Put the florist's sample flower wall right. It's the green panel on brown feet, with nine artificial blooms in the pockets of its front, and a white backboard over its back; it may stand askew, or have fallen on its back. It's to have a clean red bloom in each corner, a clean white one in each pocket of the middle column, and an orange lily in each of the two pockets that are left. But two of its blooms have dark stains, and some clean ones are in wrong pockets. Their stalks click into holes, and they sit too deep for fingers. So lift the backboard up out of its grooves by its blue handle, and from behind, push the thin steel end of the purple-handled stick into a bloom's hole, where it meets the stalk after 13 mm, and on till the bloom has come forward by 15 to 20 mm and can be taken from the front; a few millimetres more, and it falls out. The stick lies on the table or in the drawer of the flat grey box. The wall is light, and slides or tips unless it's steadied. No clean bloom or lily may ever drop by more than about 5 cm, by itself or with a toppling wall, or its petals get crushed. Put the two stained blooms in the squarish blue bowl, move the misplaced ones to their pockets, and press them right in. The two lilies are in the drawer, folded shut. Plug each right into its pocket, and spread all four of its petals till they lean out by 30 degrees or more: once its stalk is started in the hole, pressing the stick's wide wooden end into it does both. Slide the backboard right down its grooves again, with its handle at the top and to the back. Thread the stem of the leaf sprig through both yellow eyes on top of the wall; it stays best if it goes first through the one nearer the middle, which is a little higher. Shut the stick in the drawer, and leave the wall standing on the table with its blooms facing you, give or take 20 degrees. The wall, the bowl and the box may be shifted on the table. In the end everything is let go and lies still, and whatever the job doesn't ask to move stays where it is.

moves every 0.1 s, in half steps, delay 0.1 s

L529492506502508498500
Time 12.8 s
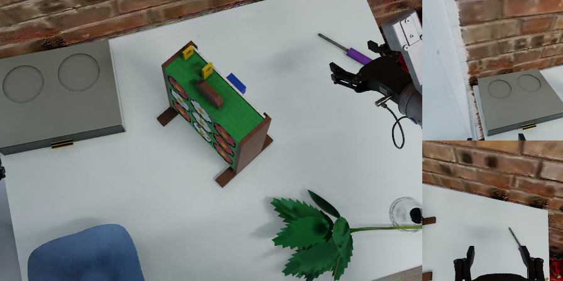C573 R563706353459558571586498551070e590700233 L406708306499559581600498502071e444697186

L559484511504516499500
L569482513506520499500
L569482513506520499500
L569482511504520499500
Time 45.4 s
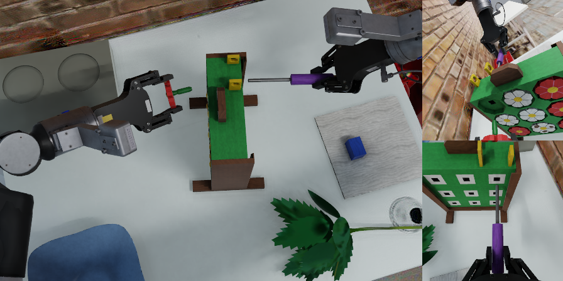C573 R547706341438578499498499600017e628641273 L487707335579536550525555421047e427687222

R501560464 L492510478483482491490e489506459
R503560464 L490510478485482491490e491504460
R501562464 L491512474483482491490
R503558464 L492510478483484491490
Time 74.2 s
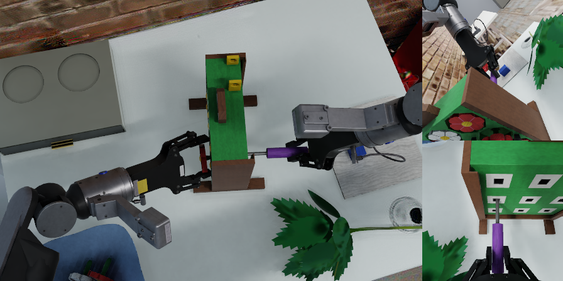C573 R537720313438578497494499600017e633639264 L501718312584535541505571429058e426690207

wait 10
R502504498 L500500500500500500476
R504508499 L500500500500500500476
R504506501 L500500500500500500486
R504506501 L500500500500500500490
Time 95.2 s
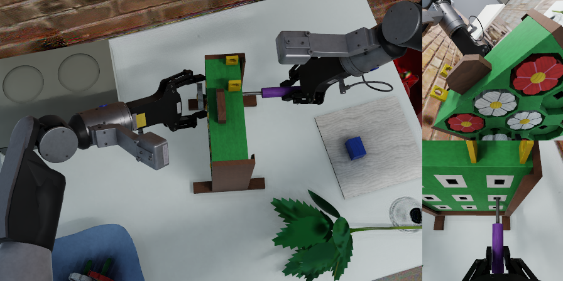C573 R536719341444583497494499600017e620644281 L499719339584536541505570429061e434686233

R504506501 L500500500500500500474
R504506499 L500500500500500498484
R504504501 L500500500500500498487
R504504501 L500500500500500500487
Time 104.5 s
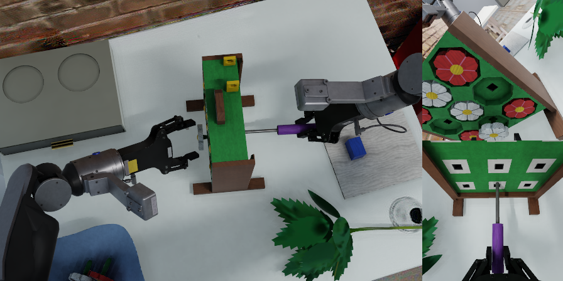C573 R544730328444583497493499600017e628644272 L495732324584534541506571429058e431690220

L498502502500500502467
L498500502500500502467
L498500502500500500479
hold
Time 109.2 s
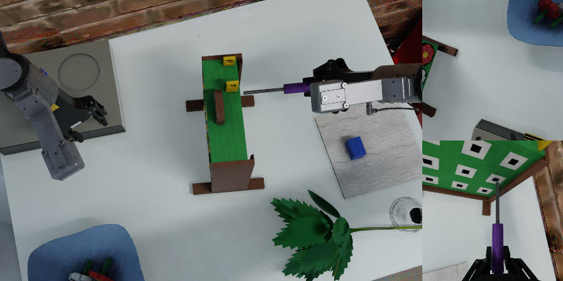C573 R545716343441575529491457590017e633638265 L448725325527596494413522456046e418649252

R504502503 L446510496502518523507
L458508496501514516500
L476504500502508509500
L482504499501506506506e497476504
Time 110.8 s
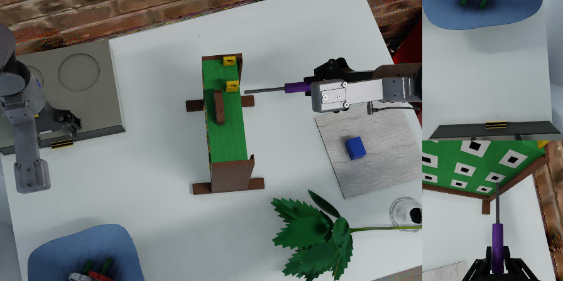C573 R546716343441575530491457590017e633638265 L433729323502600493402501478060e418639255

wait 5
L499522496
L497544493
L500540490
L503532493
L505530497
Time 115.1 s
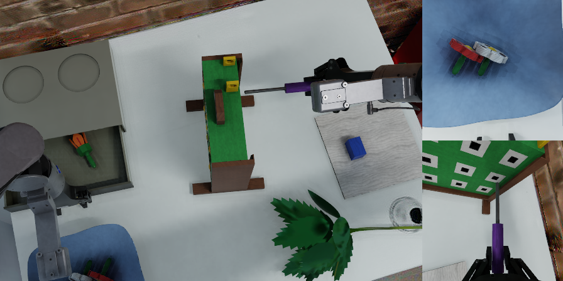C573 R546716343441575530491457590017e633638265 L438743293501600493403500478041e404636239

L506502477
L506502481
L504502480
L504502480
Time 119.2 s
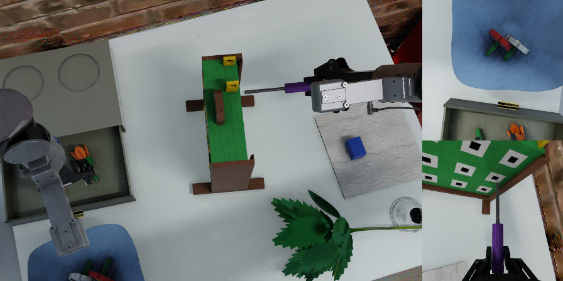C573 R546716343441575530491457590017e633638265 L442729301503600494408500460046e406630241

L496492544502486502494e523484529
L493490539502488502500
L494492533502490502500
L495494528502492500500
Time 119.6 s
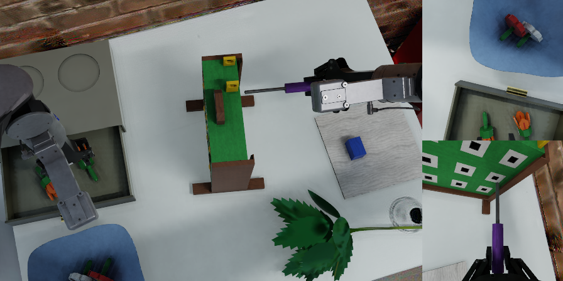C573 R546716343441575530491457590017e633638265 L442728309503600495412500452041e409628247

L498496522502494500500
L499496518500494500500e515484515
L501496516e517482517
L492494519501496504500
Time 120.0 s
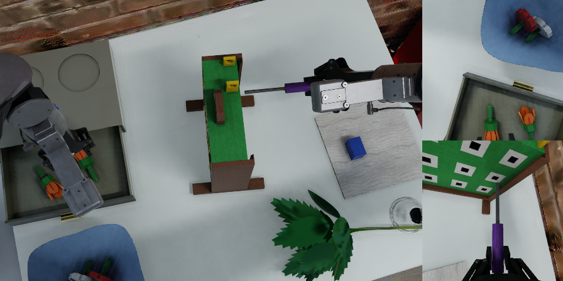C573 R546716343441575530491457590017e633638265 L443728312504600495415501448041e412627249

L495496517502494502500
L497496514
L497496507
L499498504
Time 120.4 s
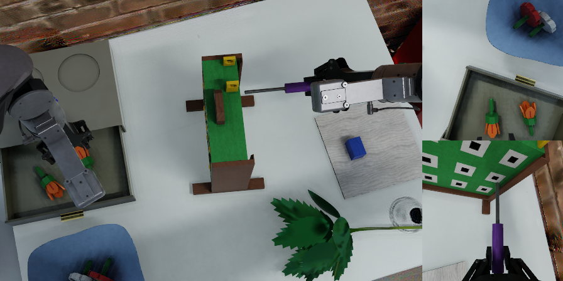C573 R546716343441575530491457590017e633638265 L442727315503600496416500446041e413626251

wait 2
L502526498
L505548497
L505540493
L503534494
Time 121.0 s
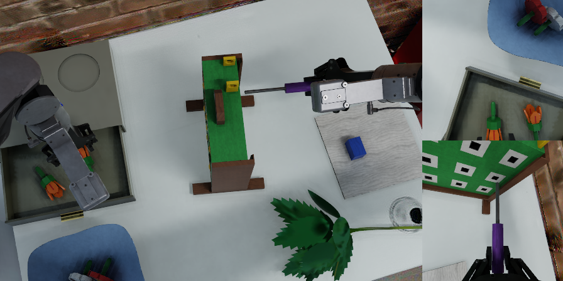C573 R546716343441575530491457590017e633638265 L443732315503600496416501446041e414628252

L502534498
L503536494
L500524498
L498520500
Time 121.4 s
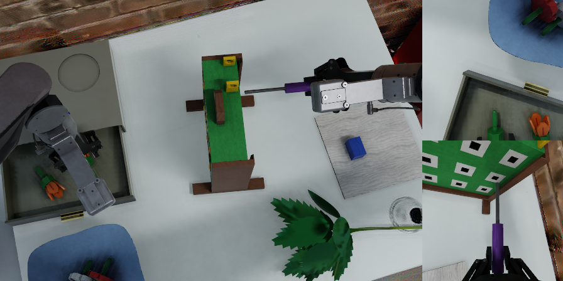C573 R546716343441575530491457590017e633638265 L444738314503600496416500446041e415632253

L498518500
L500518498
L500516500
L498514500
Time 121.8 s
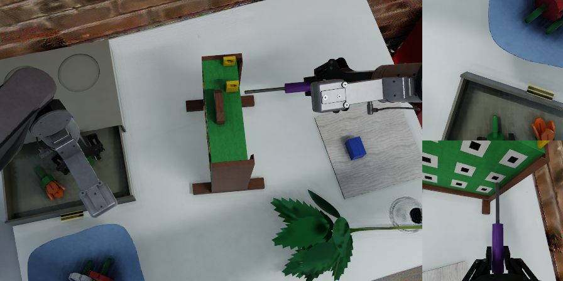C573 R546716343441575530491457590017e633638265 L444742314503600496416500446041e416634253

L498512500
L498506502500500500476
L498500502500500500476
L498498502500500500486
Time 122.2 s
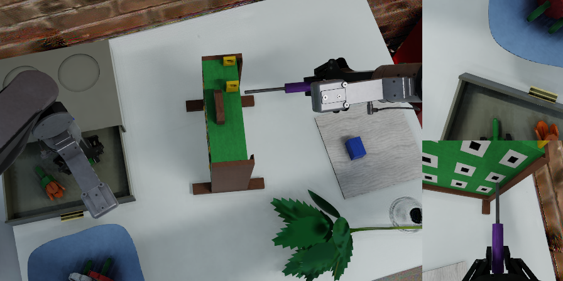C573 R546716343441575530491457590017e633638265 L444744314503600496416500446029e417635254

L498498502500500500492
L498498502500500500492
L498498502500500502492
hold
hold
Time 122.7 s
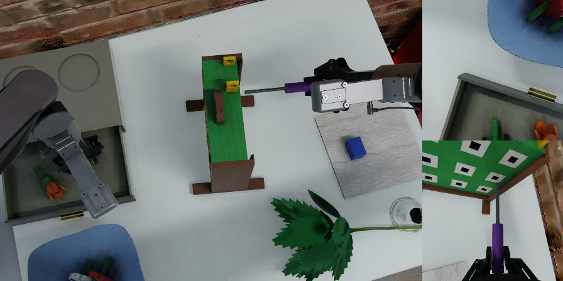C573 R546716343441575530491457590017e633638265 L444744314503600495416500446026e416635254

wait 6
L500456502
L499414504500498500490
L513416519502488498490
L524440523502480498490
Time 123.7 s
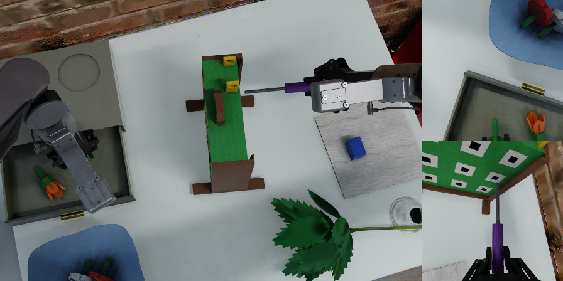C573 R546716343441575530491457590017e633638265 L444734314503600495418499443026e415630253

L538466523500474498490
L546478527501468496490
L548486527501466496490
L546488527498464498490e530488524
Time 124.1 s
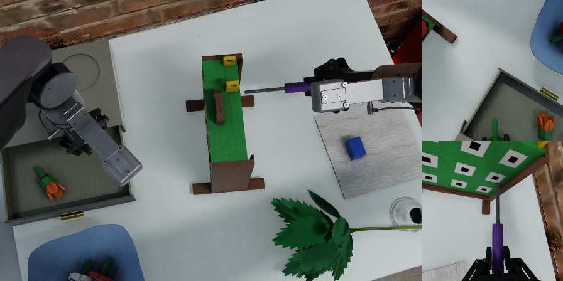C573 R546716343441575530491457590017e633638265 L450727319505600496430501429026e417627254

L548488525498466498490e534484527
L541486530500468500490
L544486528500466498490
L548486527498464498490
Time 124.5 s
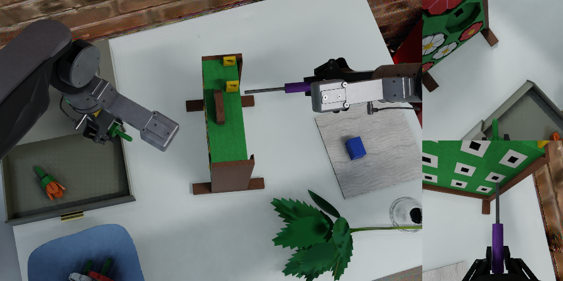C573 R546716343441575530491457590017e633638265 L460724324508600496451501413026e423626259

L548488525498466498490
L548488527498466498490
L548488527498466498490e535492521
L548488527499466496490e537490519
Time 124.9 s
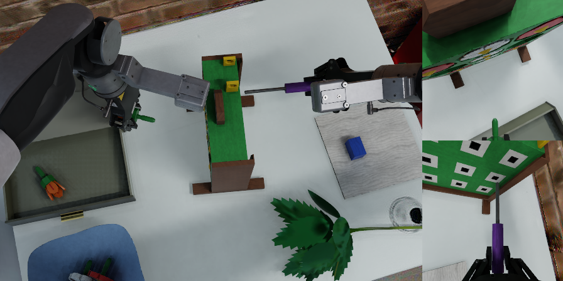C573 R546716343441575530491457590017e633638265 L470721331511599498480500402026e429626263

L544486528500466500490
L540486528500468500490
L532492516500482498490
L527504507500492498490
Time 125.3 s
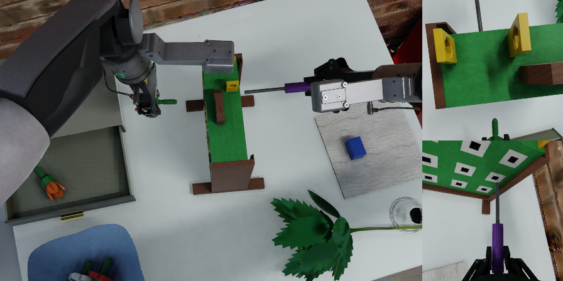C573 R546716343441575530491457590017e633638265 L479718336512599500503499400026e436626267

L530508504
L532508504
L526506505500498500490
L520506502
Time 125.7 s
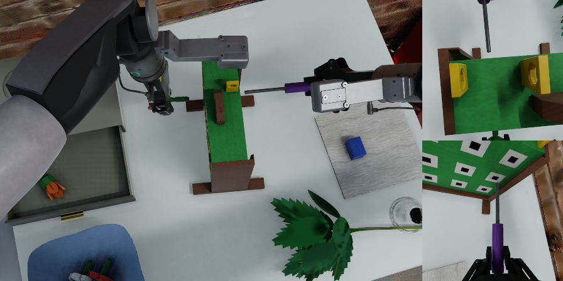C573 R546716343441575530491457590017e633638265 L484719337512599500506499400026e440627268

L518506501
L516506501
L516504501500498498490
L516504501
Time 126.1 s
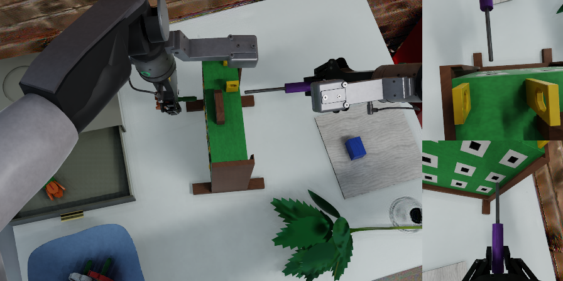C573 R546716343441575530491457590017e633638265 L487720337512599500507499400026e442628269

L510504502
L506502501
hold
hold
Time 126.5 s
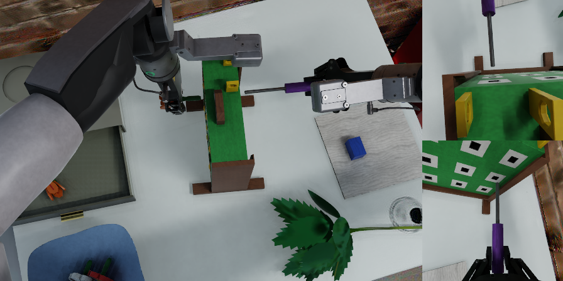C573 R546716343441575530491457590017e633638265 L489720338513599500507499400026e443628269

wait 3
R494500499 L506502499
R490500500 L508502500
R486498499 L510500500
R486498499 L506500501
R486496501 L506500501
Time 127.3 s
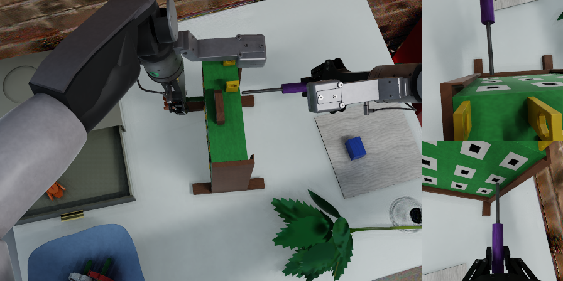C573 R544716343441575529491458590017e633639266 L490720337513599500507499400026e444628269

R486496501 L504500501
R490496500 L506500501
R496498501 L508500501
L510500502
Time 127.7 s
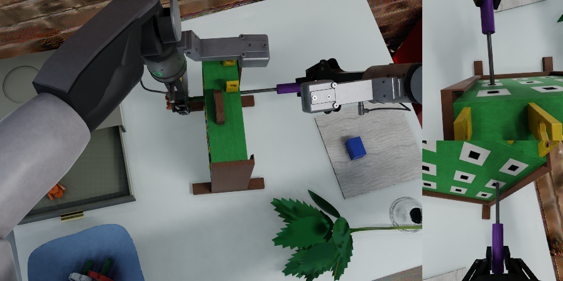C573 R542716343441575529491458590017e632639267 L492720337513599500507499400026e445629270

L508500501
L510500500
L512500500
L512500500
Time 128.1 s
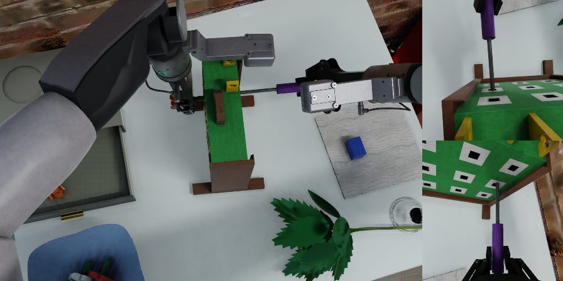C573 R542716343441575529491458590017e632639267 L493720338513599500507500400026e446629270

L514500501
L514502501
L512502500
L510502500
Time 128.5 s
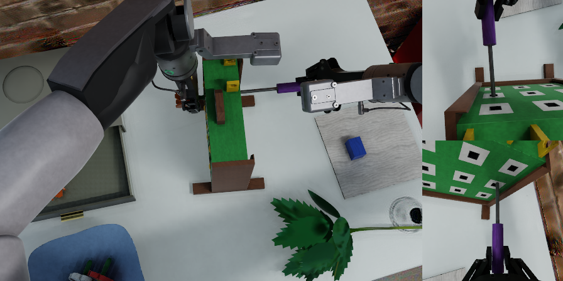C573 R542716343441575529491458590017e632639267 L496720338513599501508500400026e448629271

L507502497
L505502497
L502502498
L502502498
L503502496
L503502496
L502502498
L502500498500500500514
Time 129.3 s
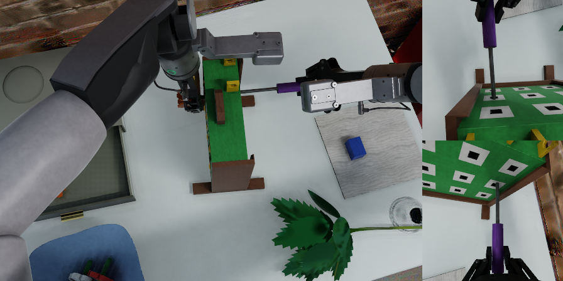C573 R542716343441575529491457590017e632639267 L496720338513599501508500400026e448629271

L503502496500500500506
L503502496
hold
hold
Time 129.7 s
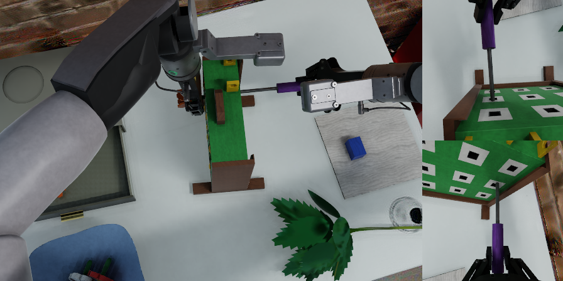C573 R542716343441575530491457590017e632639267 L497720338513599501508500400032e448629271

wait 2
L486498499
L474496499
R522500500 L465468500500500500511
R545500500500502500490 L468442498500500502511
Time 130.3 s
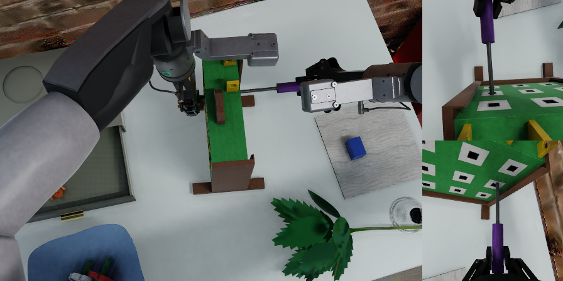C573 R542716343441575529490457590017e632639267 L494720337513599500508499400033e446628270

R542504504 L481454503502500500507
R522506471 L482472499502494500506
R508506436 L475478491500488502505
R510508437 L476476496502490500500
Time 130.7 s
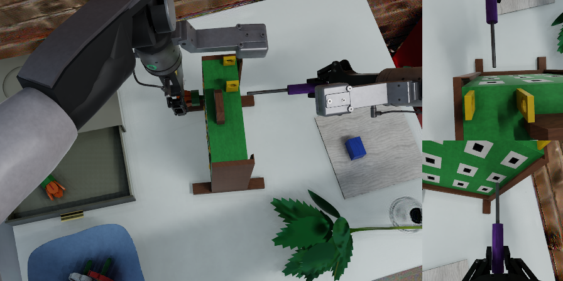C573 R547715340441574531492456590017e635636262 L489712336512599500511499401045e441624268

R510508437 L475490491502482500500
R511506431 L468504484500472502500
R510508437 L472508485500476500500
R509508439 L473510483500476500500
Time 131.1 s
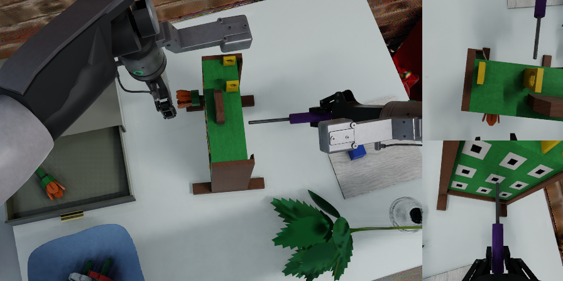C573 R547715327440574530492457590017e638632255 L483711335511599503526500404046e435622266

R509506430 L469510480500472500500
R509506439 L475510483500478500500
R510506467 L471512480500472500500
R508506491 L464514477500464502500e463518479
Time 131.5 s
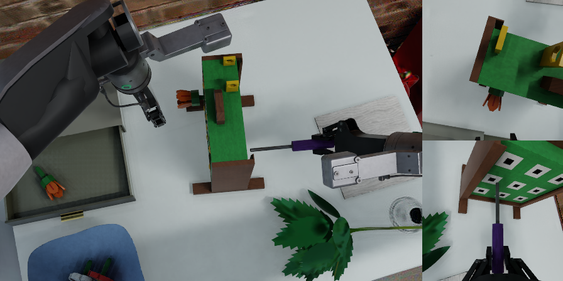C573 R548715316440574530491457590017e640628249 L478713332510599505541501409046e429625263

R507506497 L458516472498462500500e460524474
R504504499 L458514474500462502500
R504504499 L458516474500462500500
R504504499 L458516474500462502500
